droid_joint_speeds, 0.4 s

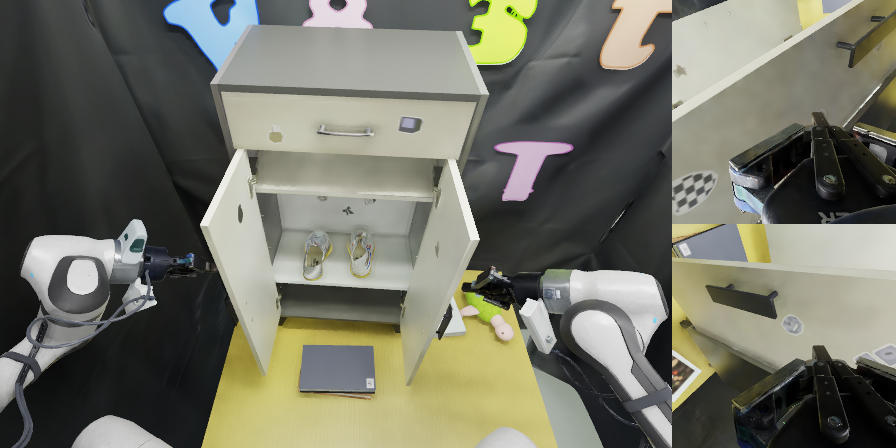R joints 41 -77 -62 -151 -14 124 21, 393 -341 634, 39 73 -56, 13 56 82, 1. L joints -23 -53 37 -154 -28 129 24, 398 268 658, 40 -72 -57, 23 68 -70, 0. Camera -111 -54 1354, 69 4 -72, 6 -100 0

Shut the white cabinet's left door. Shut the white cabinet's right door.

[0.08, 0.05, -0.08, 0.03, 0.05, 0.09, -0.05, 0.98, -0.07, 0.01, 0.03, -0.01, -0.07, 0.04, 0.04, 1.00]
